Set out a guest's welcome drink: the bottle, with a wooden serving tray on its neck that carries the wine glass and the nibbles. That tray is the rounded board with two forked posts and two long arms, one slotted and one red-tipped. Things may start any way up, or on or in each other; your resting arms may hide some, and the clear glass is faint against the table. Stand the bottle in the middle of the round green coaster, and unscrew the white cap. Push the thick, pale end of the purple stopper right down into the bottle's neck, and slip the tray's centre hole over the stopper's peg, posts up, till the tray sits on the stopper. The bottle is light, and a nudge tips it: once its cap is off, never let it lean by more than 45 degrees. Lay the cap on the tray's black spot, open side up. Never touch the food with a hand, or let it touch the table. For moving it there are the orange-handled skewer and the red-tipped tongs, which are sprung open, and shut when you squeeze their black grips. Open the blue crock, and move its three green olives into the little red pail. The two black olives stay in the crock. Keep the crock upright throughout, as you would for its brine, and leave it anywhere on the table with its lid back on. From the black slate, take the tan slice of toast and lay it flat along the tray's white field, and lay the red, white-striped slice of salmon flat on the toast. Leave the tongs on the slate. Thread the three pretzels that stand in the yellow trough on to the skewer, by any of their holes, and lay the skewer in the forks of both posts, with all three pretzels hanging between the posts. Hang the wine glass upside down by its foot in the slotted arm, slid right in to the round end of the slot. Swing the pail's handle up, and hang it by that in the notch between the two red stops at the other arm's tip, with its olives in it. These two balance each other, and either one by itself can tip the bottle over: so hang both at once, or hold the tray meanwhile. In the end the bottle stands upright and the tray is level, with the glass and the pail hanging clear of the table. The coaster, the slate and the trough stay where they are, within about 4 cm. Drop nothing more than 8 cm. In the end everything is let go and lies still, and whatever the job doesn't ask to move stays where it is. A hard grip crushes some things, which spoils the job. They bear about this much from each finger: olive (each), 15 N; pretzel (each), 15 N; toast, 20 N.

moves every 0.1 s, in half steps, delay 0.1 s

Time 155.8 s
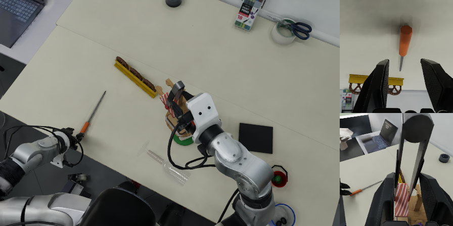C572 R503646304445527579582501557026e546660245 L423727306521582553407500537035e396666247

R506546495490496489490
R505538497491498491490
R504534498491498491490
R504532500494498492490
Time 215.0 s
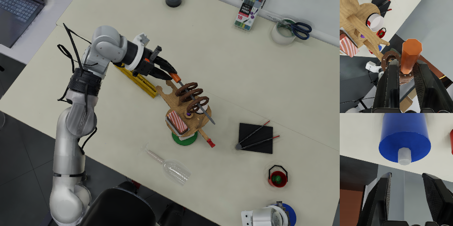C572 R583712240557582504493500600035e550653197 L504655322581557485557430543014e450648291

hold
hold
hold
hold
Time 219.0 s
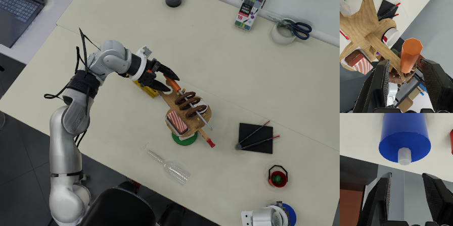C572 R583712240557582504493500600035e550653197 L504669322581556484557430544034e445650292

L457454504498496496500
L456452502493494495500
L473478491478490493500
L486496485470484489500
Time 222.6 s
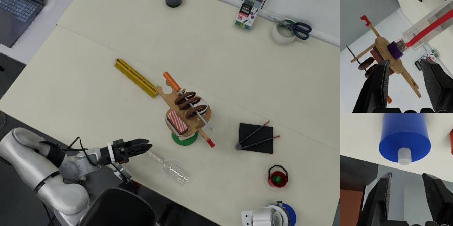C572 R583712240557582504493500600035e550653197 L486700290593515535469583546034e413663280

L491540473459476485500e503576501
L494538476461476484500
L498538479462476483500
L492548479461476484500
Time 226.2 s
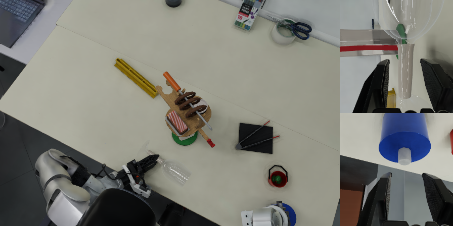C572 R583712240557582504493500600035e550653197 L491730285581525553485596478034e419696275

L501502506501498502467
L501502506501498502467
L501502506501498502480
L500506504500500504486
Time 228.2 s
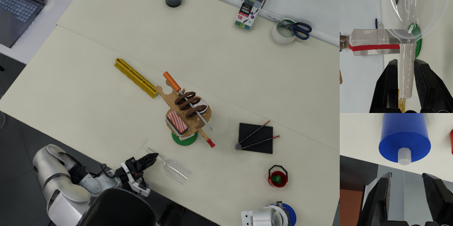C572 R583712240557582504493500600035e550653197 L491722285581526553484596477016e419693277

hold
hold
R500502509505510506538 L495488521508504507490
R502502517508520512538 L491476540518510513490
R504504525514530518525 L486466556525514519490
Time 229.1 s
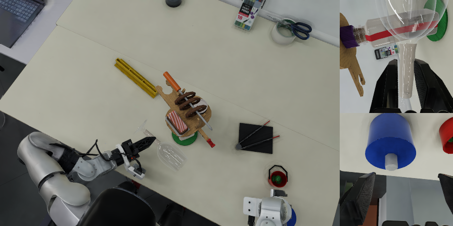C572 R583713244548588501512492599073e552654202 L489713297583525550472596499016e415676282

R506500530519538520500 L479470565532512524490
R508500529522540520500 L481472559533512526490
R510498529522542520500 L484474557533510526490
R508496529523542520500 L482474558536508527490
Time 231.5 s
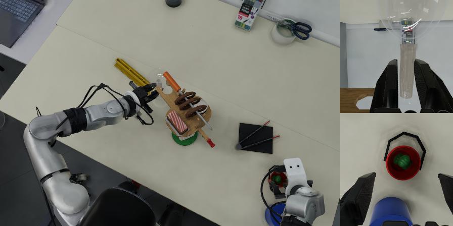C572 R587721264505594534599490511073e556663217 L493702337572534561434504575016e423665289

R502504517518522513500 L495476521504494495490
R500506518518524513500 L495476521504494495490
R501502515515518508500 L495480516504494495490
R500496513512510505500 L497486513503494496490
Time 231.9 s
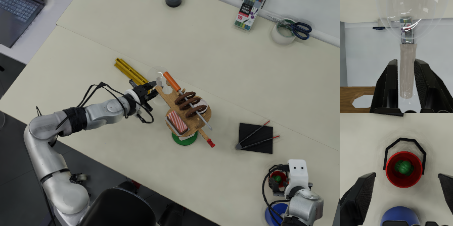C572 R587723266504591542600498496073e556665217 L492701339571533562433503575016e424665289

R500494509505504502500 L498492505
R501492506 L501496502
R501492506
R501492506
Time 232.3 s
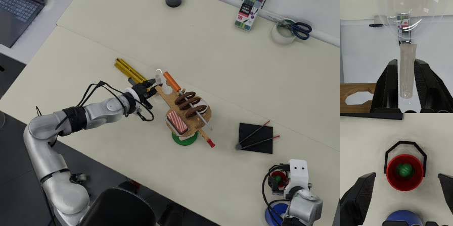C572 R587724267504590544600499493073e556666217 L492699340570532564432503573016e424665289

R503494505
R502496504
hold
hold
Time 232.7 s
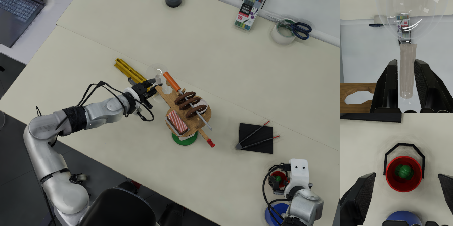C572 R587723267504589545600499493073e556666217 L492699340570531564432503573016e424665289

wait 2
R499510507
R499522512
R500528513
R505528509
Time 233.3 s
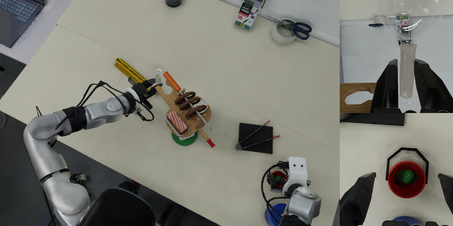C572 R586725269503589545600500493073e556667219 L492699340570531564432503573016e424665289

R506526508
R507524505
R506526504
R508526503
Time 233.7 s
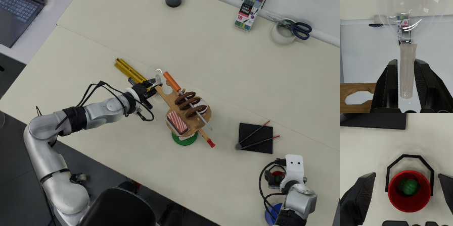C572 R586728272502589546600501493073e556670221 L492699340570531564432503573016e424665289

R506520499
R508512494
R505508488
R504506489
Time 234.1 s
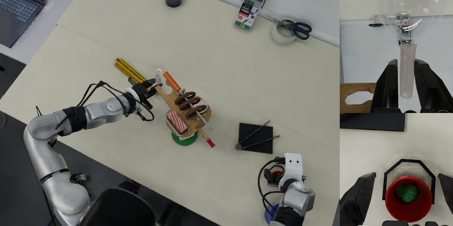C572 R587731273503588547600500492073e555671223 L492699340570531564432503573016e424665289

R503506492497500499479
R503506492497500499479
R503504492497500499487
R503504492497500499493
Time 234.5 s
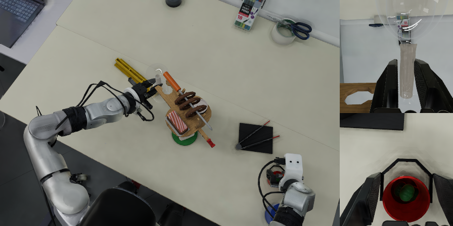C572 R587731273503588547600500492059e555672223 L492699340570531564432503573016e424665289

R503504492497500499493
R502504495497500499493
R502472495
R500440496
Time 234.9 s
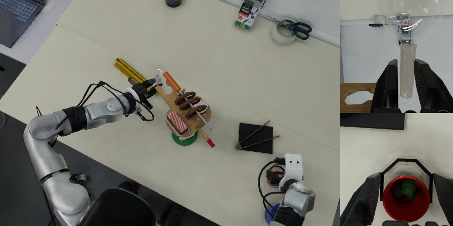C572 R587731272503589546600500493059e555671223 L492699340570531564432503573016e424665289

R496426502513502500490
R492430511530500501490
R491442518542502499504
R489442532548504498500
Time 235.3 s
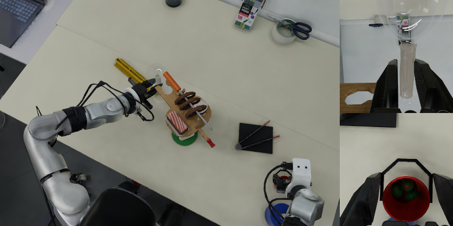C572 R589723268506588547599498490059e556666218 L492699340570531564432503573016e424665289

R487444540552506496490
R488442542552506496490
R488442542554506495504
R491442540553508493500
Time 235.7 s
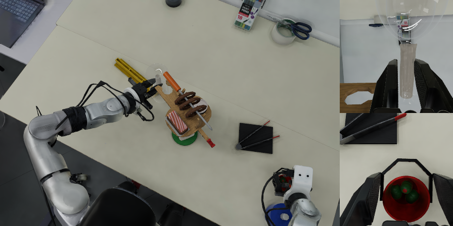C572 R587718269510576564599499486059e555664208 L492699340570531564432503573016e424665289

R492442538555510493490
R494440537554510491490
R495438534554510491504
R498438532553510489500
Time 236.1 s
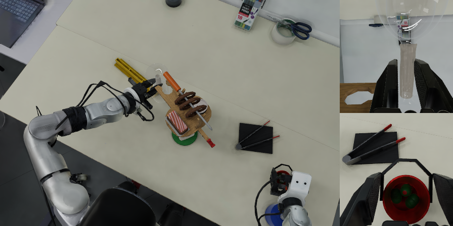C572 R586715272516559579598499480059e554663203 L492699340570531564432503573016e424665289

R500442527550510488490
R498446523550510488490
R495452521548510489504
R496454518548512489500
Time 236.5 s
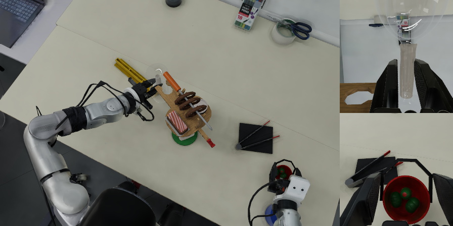C572 R585708275525533591597499474059e554666201 L492699340570531564432503573016e424665289

R497454515546512485490e497546495
R496456513546510484490e495552496
R497448515547510483504
R502438517550512479500
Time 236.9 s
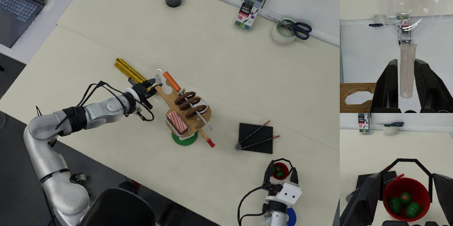C572 R583708276532516594595501468059e553672200 L492699340570531564432503573016e424665289

R500452509546512481490
R498460505544510480490
R499462503544512480504
R497466504544512480500
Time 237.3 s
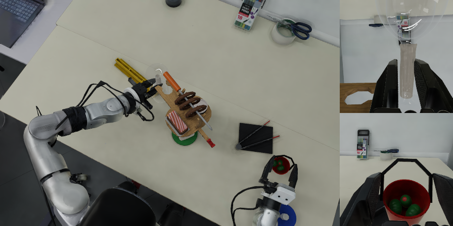C572 R583702279539486591592500461059e551684203 L492699340570531564432503573016e424665289

R496468502543512478490
R497472499540512477490
R496474497540512477504
R496478497540512477500
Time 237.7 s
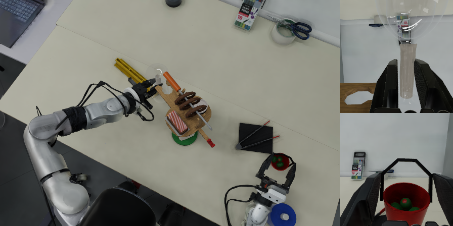C572 R582700280542463583589500455059e547695210 L492699340570531564432503573016e424665289

R500480496528510484500
R510484488516510492490
R512484487507504496490
R505488493506502499504
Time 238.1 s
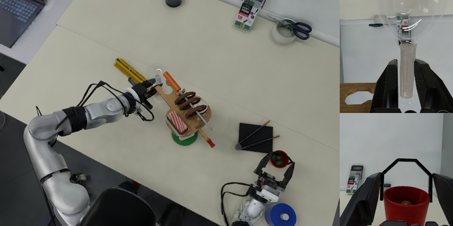C572 R581699281541450576587498452059e542701217 L492699340570531564432503573016e424665289

R503490496505502502500
R503490496505502502500
R499492498504500500490
R497496499
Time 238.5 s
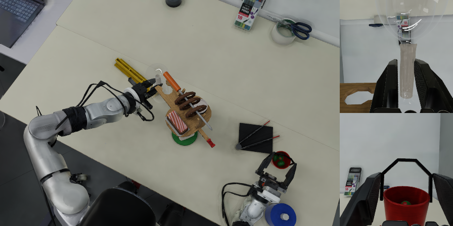C572 R581698280542448574587500451059e542701217 L492699340570531564432503573016e424665289

R500498500502500499504
hold
hold
R500498500500500500490
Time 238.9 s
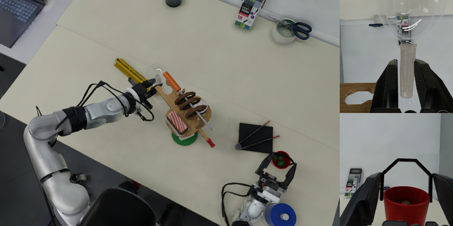C572 R581697280542447574587499451059e542701217 L492699340570531564432503573016e424665289

hold
R498500501500500500504
hold
hold
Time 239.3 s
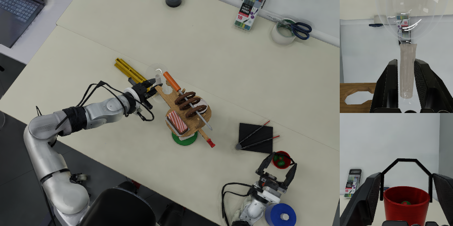C572 R581697280542447574587500450059e542701217 L492699340570531564432503573016e424665289

R498500501500498500490
hold
R483498502500488500504
R470496502500478500500
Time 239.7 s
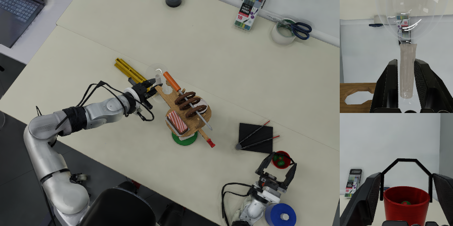C572 R581697280542447574587500451059e542701217 L492699340570531564432503573016e424665289

R453494504501466502500
R444496504501460502490
R437494505502458504490
R437494505504458503504
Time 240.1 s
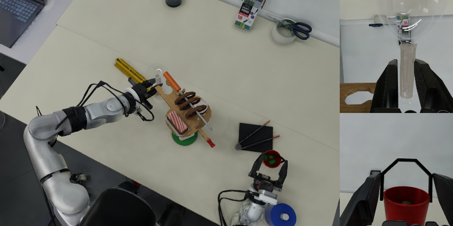C572 R572696281525447581595499470059e543700213 L492699340570531564432503573016e424665289

R439492504504456503500
R439494504502456504500
R442490500502458504490
R442488500502458504490e497502486
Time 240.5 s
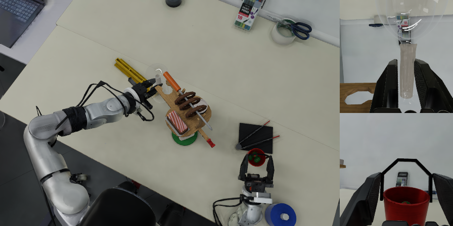C572 R562695282506446584600500493059e543700211 L492699340570531564432503573016e424665289

R440490501502456504504e497504490
R440488501503456501500
R434488502503454501500
R440486501504456503490
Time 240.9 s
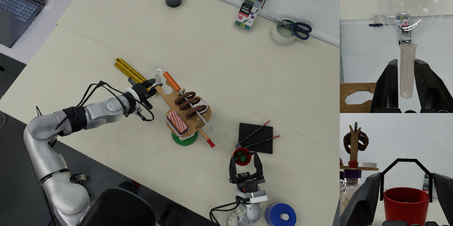C572 R550694282481446582598500522059e543699209 L492699340570531564432503573016e424665289

R462488501504472503490
R465492502502474504504
R464494500501474502500
R462492499502472504500
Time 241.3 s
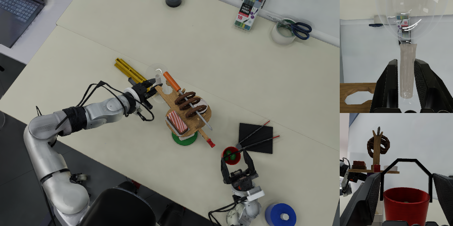C572 R542692282466445576592499540059e544699210 L492699340570531564432503573016e424665289

R475494499502482504490
R479494499500484504490
R480494501502486504504
R479494499502484504500
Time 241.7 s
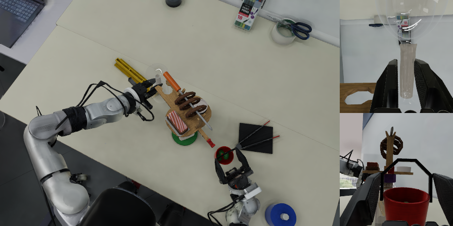C572 R537692282458445572587499550059e544699211 L492699340570531564432503573016e424665289

R482494500502486504500
R482496500500486504490
R480494501500486504490
R482494500502488504504
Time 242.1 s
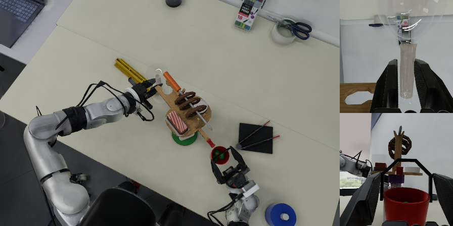C572 R534692282452445568583499556059e544699212 L492699340570531564432503573016e424665289

R489494501502492504500
R496494500
R498496501500498504490
hold
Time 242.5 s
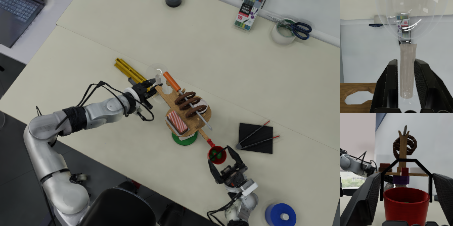C572 R533691282450445567580499560059e544699213 L492699340570531564432503573016e424665289

R500496500502498504504
hold
hold
R503498501500502500490
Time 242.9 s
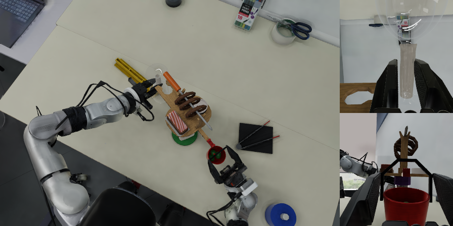C572 R532691282450444566580500561059e544699213 L492699340570531564432503573016e424665289

hold
R496498506503500501504 L504502494
R493498513505498502500 L510504488502498499490
R488500517 L513506482
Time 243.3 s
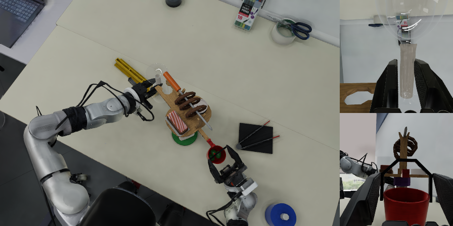C572 R532691283450443565580500560059e544699214 L492699340570531565431503573016e424665289

R488502517503500501490 L516506478
R488502515 L511506478
R484504517500500500504 L513506478
R481506516 L513506478
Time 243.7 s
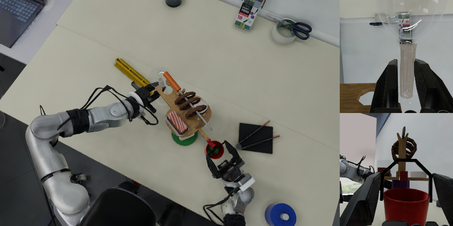C572 R531690286452440564580500560059e543700217 L495699337569530565431504572016e425665289

R481506516 L516506478
R482506514498500496490 L516504478
R484508513 L515504477
R488510506498498496504 L514502479
